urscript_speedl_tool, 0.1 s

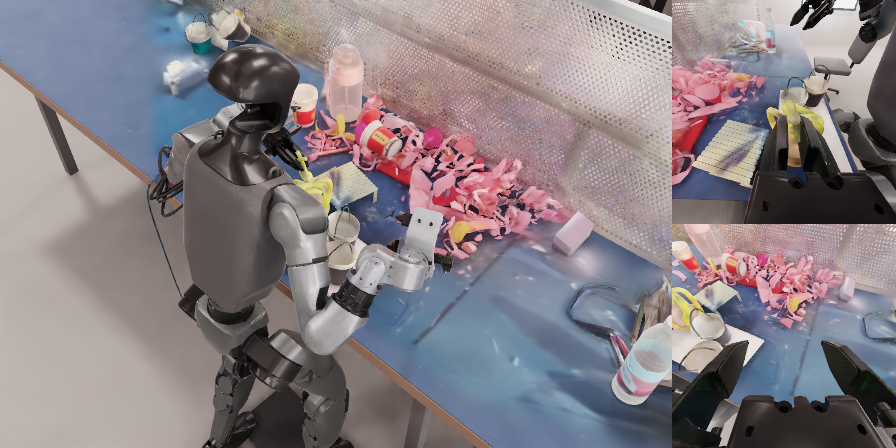R 161 916 757, 29 59 76, 93 3 -37, 82. L -69 954 1020, 68 31 -67, -70 -2 -72, 10. Camera 1116, 0 74 67, 100 0 0

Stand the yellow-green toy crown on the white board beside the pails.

speedl(in_tool([0.000, 0.000, 0.000, 0.00, 0.00, 0.00]), a=5) # right
rq_move(0) # right
speedl(in_tool([0.002, 0.074, 0.042, -0.30, 0.02, 0.09]), a=5) # left
rq_move(255) # left
